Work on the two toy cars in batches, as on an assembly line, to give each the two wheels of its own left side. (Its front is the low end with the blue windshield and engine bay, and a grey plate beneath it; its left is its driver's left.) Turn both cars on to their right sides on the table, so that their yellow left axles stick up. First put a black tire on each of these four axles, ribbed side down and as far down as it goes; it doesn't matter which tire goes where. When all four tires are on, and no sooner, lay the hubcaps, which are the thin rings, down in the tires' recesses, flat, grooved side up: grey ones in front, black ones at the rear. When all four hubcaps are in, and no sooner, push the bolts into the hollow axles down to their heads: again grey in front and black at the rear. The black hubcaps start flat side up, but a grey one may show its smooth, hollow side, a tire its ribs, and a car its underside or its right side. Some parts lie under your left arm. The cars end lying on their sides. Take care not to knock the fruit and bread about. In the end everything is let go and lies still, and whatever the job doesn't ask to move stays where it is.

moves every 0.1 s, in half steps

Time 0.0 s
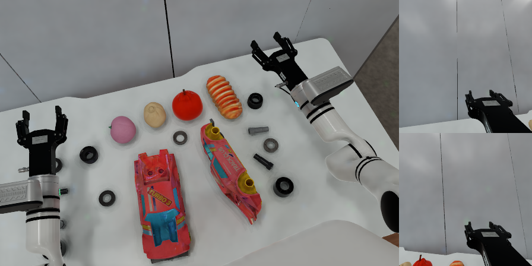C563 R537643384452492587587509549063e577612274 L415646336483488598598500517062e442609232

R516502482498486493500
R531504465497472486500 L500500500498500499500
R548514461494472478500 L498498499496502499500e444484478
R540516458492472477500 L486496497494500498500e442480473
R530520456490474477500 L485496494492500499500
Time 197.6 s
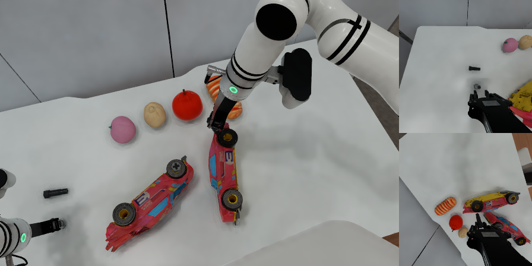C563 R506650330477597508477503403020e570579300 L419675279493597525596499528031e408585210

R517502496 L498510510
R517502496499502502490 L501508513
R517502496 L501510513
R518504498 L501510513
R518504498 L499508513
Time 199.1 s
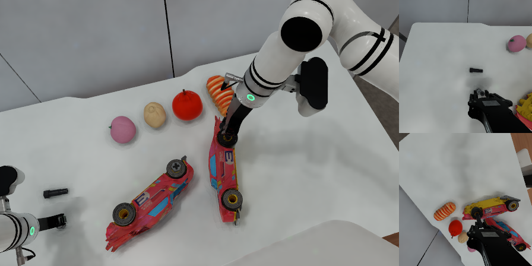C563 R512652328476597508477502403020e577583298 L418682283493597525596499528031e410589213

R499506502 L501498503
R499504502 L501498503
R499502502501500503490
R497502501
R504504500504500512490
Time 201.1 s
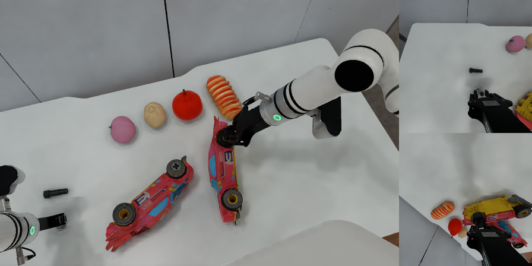C563 R515661328454588512477502403020e595596287 L418682283493596526596499528031e410588213

R503512499
R502508501
R502508501
R502510501
R503510499
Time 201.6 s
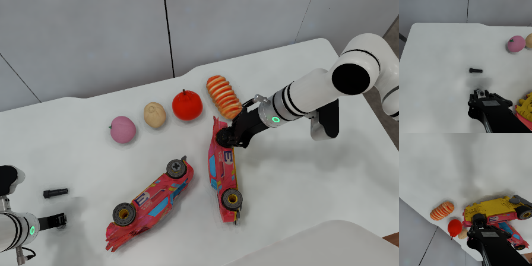C563 R514662328453588512477502403020e594597286 L418682283493596526596499528031e410588213

R504508500
R507508498
R500500500500500500490
hold
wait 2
R500502500500500500514 L500500500500500500468
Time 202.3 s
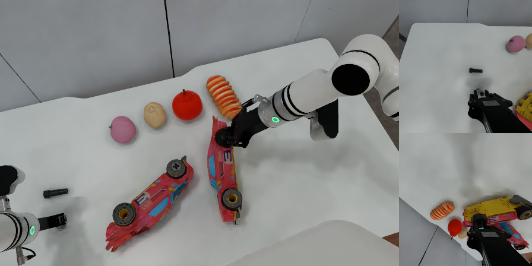C563 R514662328453587513478502403021e594597286 L418682283493596526596499528025e410588213

R500502500500500500514 L500500500500500500468
R502502501500500500511 L500500500500500500481
R503502497 L500500500500500500487
R503502497 L500500500500500500487
R503502497 L500500500500500500487
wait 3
R501478492502492505500
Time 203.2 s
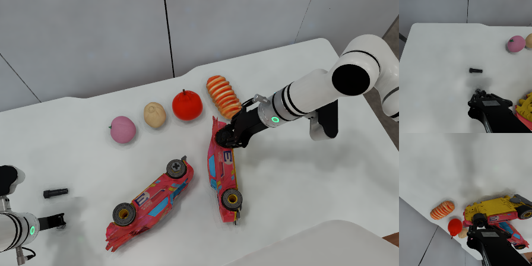C563 R514662327452587512479502402032e595597286 L418682283493596526596499528013e410588213

R499452487504482512500
R497452490506480517500 L500470500505500493490
R498466493506482517500 L502440501508498486490
R499474491504484517500 L491438496508496486490
R498472493506484517500 L493440491507498481490
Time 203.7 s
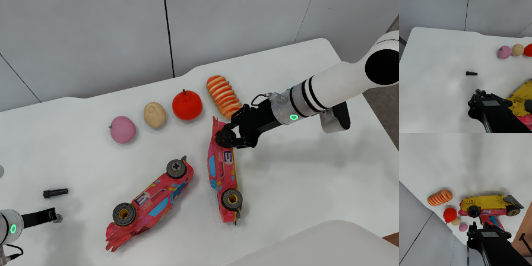C563 R513653323439579505498505400032e601596283 L420671285503595531595488527013e407582208

R498472493508484518500 L495434491509498478490
R498474493507486516500 L492440493510496480490
R499474491509486516500 L495442491508494480490
R498472488510484519500 L497436490509496478490
R499476491506486517500 L495442491508496480490
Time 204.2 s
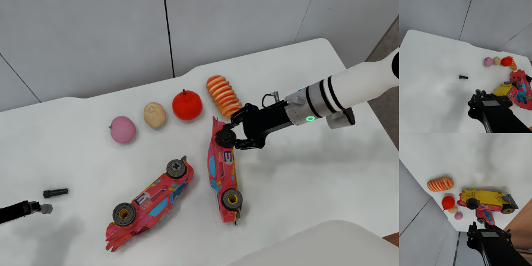C563 R513647320427569500513514402032e605598279 L420653285521589541591466525013e404574199

R497474490506486517500 L502446490506496479490
R496470488509486521500 L510438495508496475490
R498474488508488518500 L510446497507496477490
R498478488508488518500 L523454496504498478490
R496474488512486520500 L539452500506498474490
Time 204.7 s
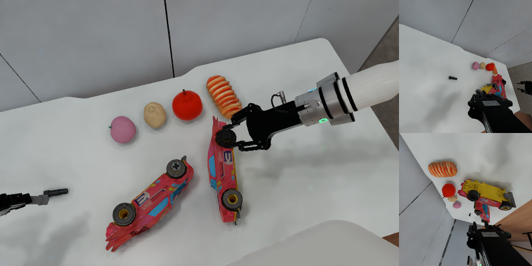C563 R512641316417556494524525406032e606600275 L425637285538579548581447523013e404572194

R497476490508490518500 L539456505507498477490
R497476490508490518500 L545468505507500477490
R496474488511488521500 L559470508508500475490
R496474488510490519500 L557474508505500476490
R496474488510490519500 L559478508507500477490
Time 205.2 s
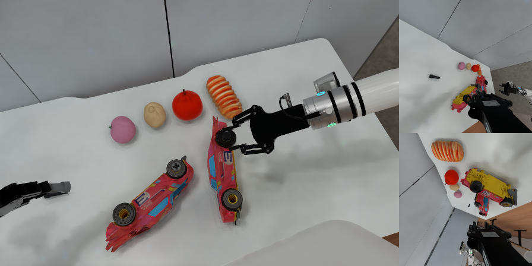C563 R512635312410542489529539412032e605603273 L438628288553566553569430519013e406576193

R496472488513488522500 L567480511508500473490
R497476490510492519500 L560484511506500474490
R495474490510492519500 L560486511505500476490
R496472488513490522500 L568486514506502474490
R495476490512492520500 L564488512506502474490
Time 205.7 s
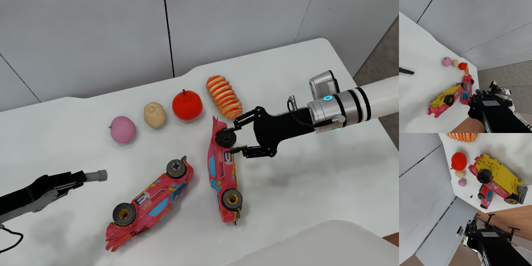C563 R511629308405527483529554421032e603605271 L454624291567550555552416514013e410585194

R494476489511494521500 L563490514508502475490
R494472487512492524500 L568490514507502472490
R496476488510494519500 L562492512506502474490
R490474487512494520500 L562492516505502476490
R482470484513494522500 L569494516506502474490
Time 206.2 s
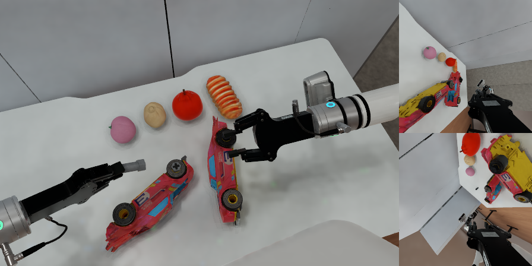C563 R510623304403512479524567430032e600608270 L470622294577531556533406507013e417595196

R482472484510496519500 L565494515506502474490
R490482494505498510500 L565494515504502474490
R497494501 L567494516506504474490
R498498506 L562494512505504476490
R498496506 L538496506501502486490
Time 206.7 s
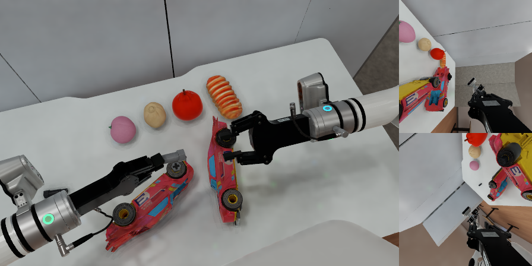C563 R508621302403506477521570432032e598609270 L485621297583513555514401502013e426605200

R499496504 L532498506501502487490
R500496504 L531500508503504488490
R499498504 L533498504503504488490
L526496504502502490490
L523498502500502489490
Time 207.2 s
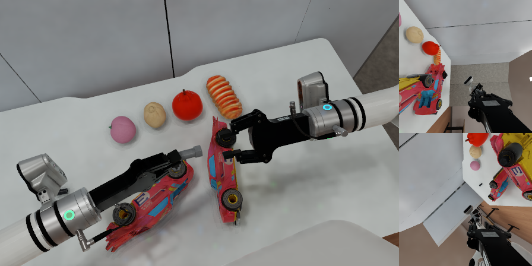C563 R508620303403506477520571432032e598609270 L492621299584505553506400500013e430608203

L518498503501502492490
L518498503500502494490
L518498503500502494490
L518500503500502494490
L513500501
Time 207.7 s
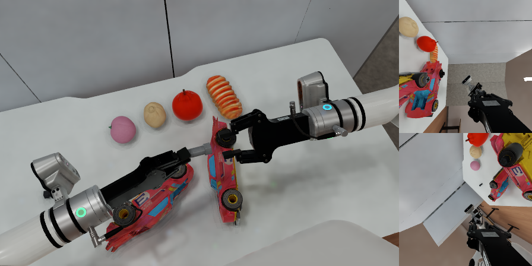C563 R508620303403506477520571432032e597609270 L495621299585500552501400499013e433610205

L507500498
hold
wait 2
R493498497
R485498494
R484498492
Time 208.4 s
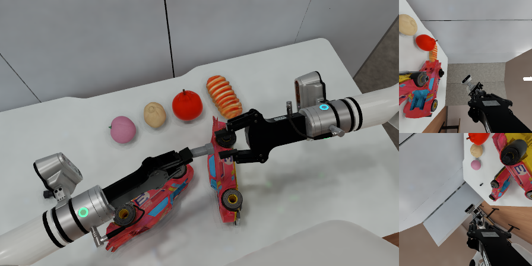C563 R506620302403506478520571432032e597609270 L496620299585500552500400499013e433610205

R486500492
R491500494
R490502494
R487502495
R485502494
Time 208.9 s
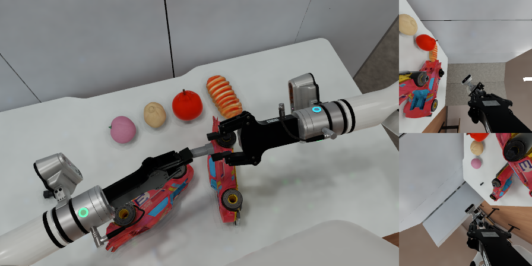C563 R503620301403506478520571432032e596610269 L496621299585500552500400499013e433610205

R493502495
R497500497
hold
hold
hold
R501502498500502500468
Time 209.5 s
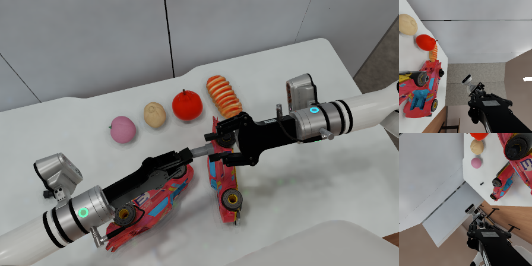C563 R502620301403506478520571432026e595611269 L496620299585500552500400499013e433610205

R501502498500502500468
R502500501500502500480
R499500502500500500481
R499500502500500500481
hold
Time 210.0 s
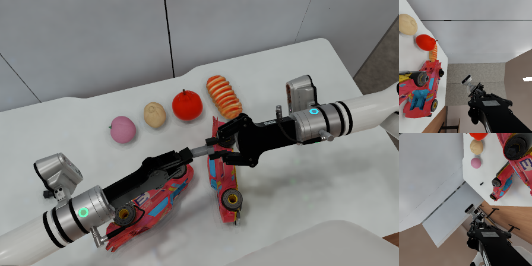C563 R502620301403506478520571432020e595611268 L496620299585500552500400499013e433610205

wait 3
L500500500501500498520
L500500500501500498520
L502498501500500500515
L501496503
hold
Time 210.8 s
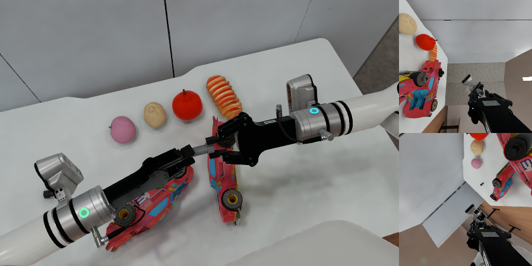C563 R502620301403506478519571432020e596611268 L496621299585499552500400499031e433610205

hold
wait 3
R513506499512500496490 L474516496490498505500
R526514499522498494490 L447532492479496509500
R531516504523500492490 L441534492478496513500
R522516500526498489490 L444538495474494516500
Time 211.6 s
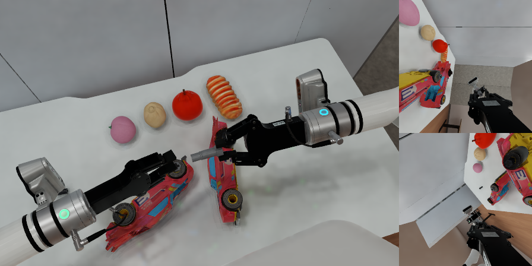C563 R506622301403513478524579443020e598610267 L487626298584512553505401514031e428607203

R514516497534496485490 L441544496471490519500
R506508500521498491490 L463530496484494513500
R506508500521498491490 L463532496484492513500
R509514499529496486490 L452544496474488518500
R507508498519496490490 L462532498483492515500
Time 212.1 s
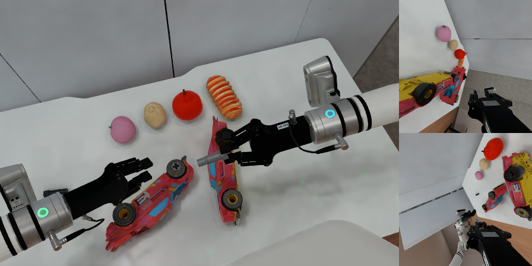C563 R508625300406528480533587463020e602608267 L476635298576533555515407534031e420600200

R507510498519496490490 L462530498484492513500
R508516497529492486490 L454542497475486514500
R510516495534490483490 L442546501473482519500
R510516497534490483490 L442546501471482519500
R510514497533488483490 L441544503473482519500
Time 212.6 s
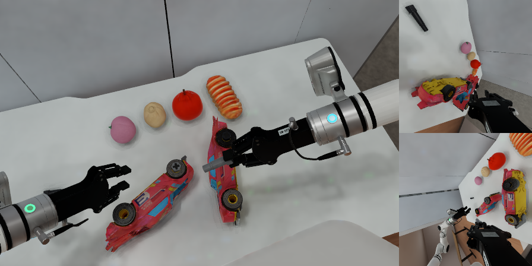C563 R510628299412545482547588489020e605606268 L464646298562556555519421559031e414592200

R510516495532486485490 L441544503475482520500
R510514497532484485490 L443540503476482518500
R510514497530484484490 L443540503474480518500
R510514497532482485490 L444538506476480516500
R510516495532480485490 L443538508476480516500
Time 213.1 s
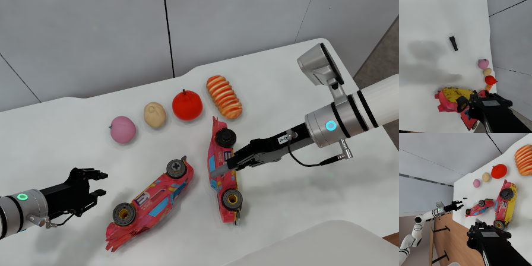C563 R513632298422561485557579521020e607603271 L449658298543576548514442580031e408584206

R510516495530480484490 L443538508474478516500
R510514495528478483490 L443536508476480518500
R510514495527476485490 L443536508476480516500
R510514495529476486490 L444536510476480516500
R512516496527476487490 L444536510476478516500
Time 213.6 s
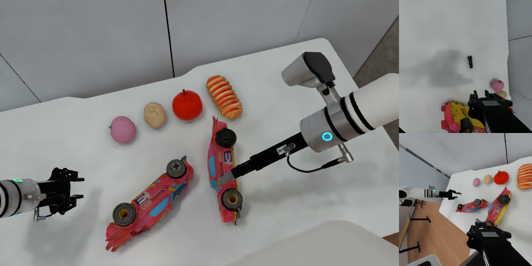C563 R516637297434574487559562552020e606599276 L433669299522591535501464593031e407580219

R512516496527476487490 L450536513476478516500
R512516496525476486490 L451538511476478516500
R511514494525472486490 L453536511476480516500
R512514498525472486490 L453538511478480517500
R510512497521474489490 L459534512483480517500
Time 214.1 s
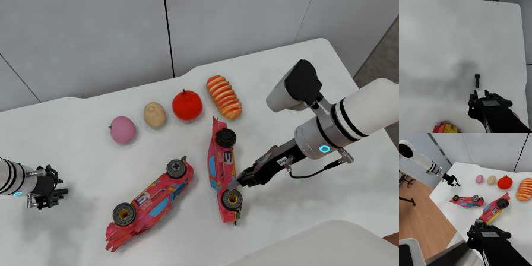C563 R519641295446584491550541576020e605595280 L418679301500599517483483597031e412580236

R507508498514484493490 L480522507489488511500
R508510497514482491490 L499508504
R512514496520474488490 L504504501
R512514496521470489490
R512514498521470489490
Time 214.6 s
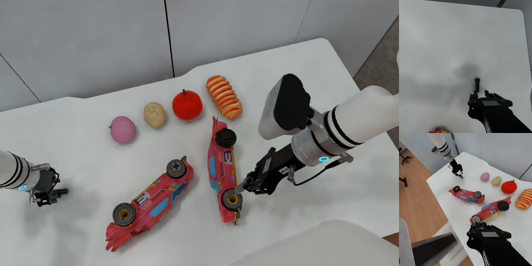C563 R522644294455589494534524591020e604593284 L416680302497599514481485597031e416580240

R512514496520470488490
R512514496520470488490
R507508498512484492490
R505506498509486493490
R507508498512478492490
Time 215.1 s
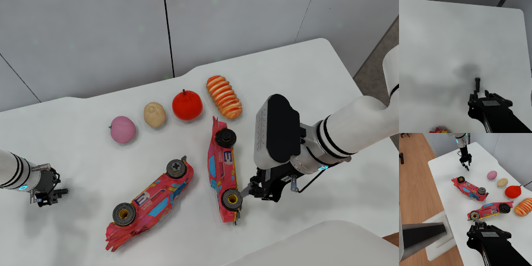C563 R524647293464593497516509598020e602591287 L416681302497599514481486597031e416581240

R508510497512478492490
R509510499510480491490
R509510499510478491490
R506508500510480491490
R504504500507490494490
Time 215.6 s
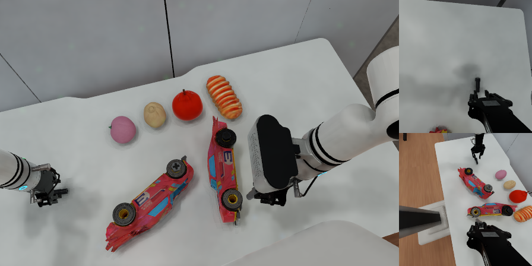C563 R527650292472596499499500600020e599589289 L416681302497599514481486597031e416581240

hold
hold
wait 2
R492500499 L498504499
R487502499 L497510501
R485502500 L497512501
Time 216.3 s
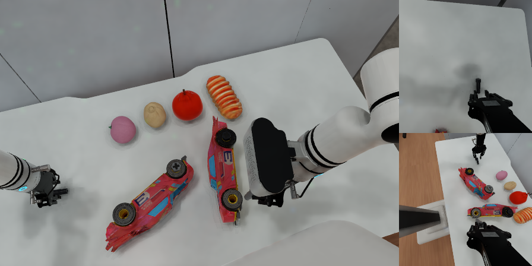C563 R525650292473596500498499600020e598589290 L416682302497599514481486597031e416581241

R485502500 L499512502
R483502500 L497512503
R483502500 L499512504
R485502500 L500512504
R485502500498500499490 L500512504
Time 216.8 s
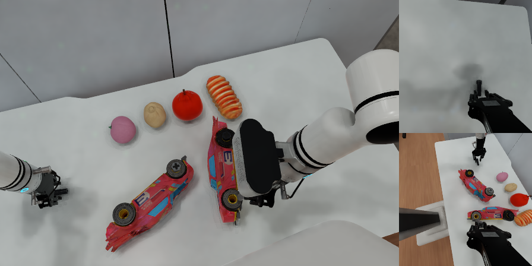C563 R522651292473596500498500600020e594589291 L415685302496599514481486597031e418583241

R485502500 L499512502
R487500499 L501508503
R492502499 L501510503
R493504502 L502512505
R491506501 L504514506
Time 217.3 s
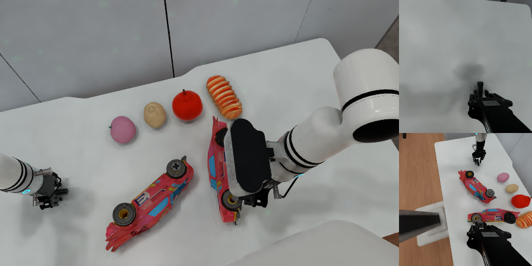C563 R519651292473596499498500600020e591589292 L414688302496599513481486597031e419584242

R491504501 L504514506
R492504499 L503512503
R496506500 L503506503
R497508501 L503500503
R500500500 L500500500
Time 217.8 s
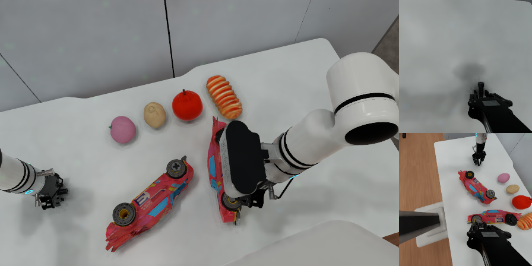C563 R518653292473596499498500600020e590590292 L414690302496599514481486597031e421585243

R500500500
hold
hold
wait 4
R500494500 L500500500499500502468
R500490500 L500500500499500502468
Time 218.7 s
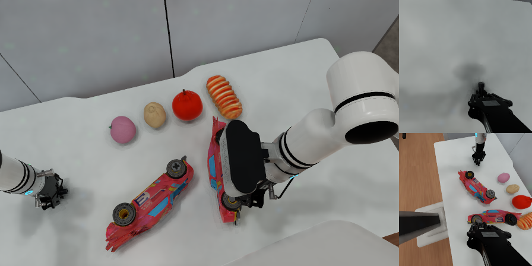C563 R518652292473596499498500600020e591590292 L414690302496599514481486597016e420585243

R514488501 L502500501500502500481
R526492499 L502500501500500500487
R530496501 L502500501500498500487
R523496501 L500500500500500500487
R519496501501500498490 L502500501
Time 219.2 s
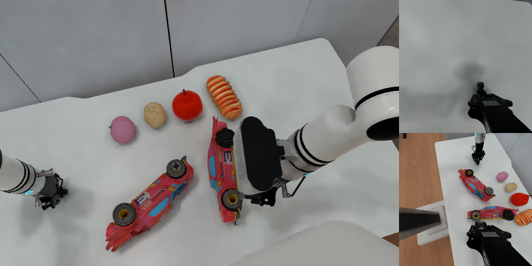C563 R523651292473596499498500600020e595588291 L414690302496599514481486597014e420585243

R517496500
R515496500
R517498500
R518498498
R509498499
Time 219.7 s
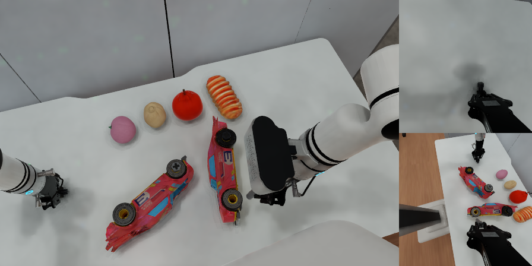C563 R527650292474597499498500600020e598588291 L414690302496599514481486597014e420585243

hold
hold
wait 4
R494500500
R489500500
R486502499
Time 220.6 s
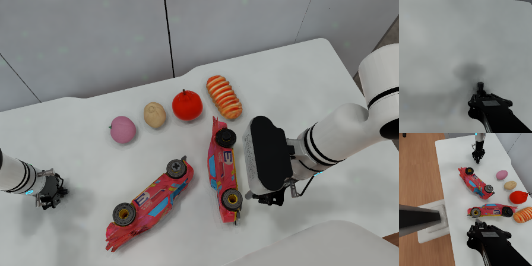C563 R526650292474596499497500600020e597588291 L414690302496599514481486597014e420585243

R486504499
R486504499502498501490
R485502500
R483502500
R483502500
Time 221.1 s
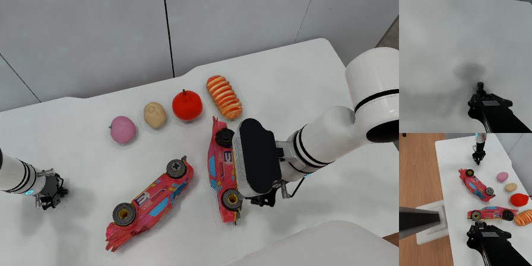C563 R522650292473596500497499600020e594588292 L414690302496599514481486597014e420585243

R483502500
R487502499
R487504499
R487508499
R487508499
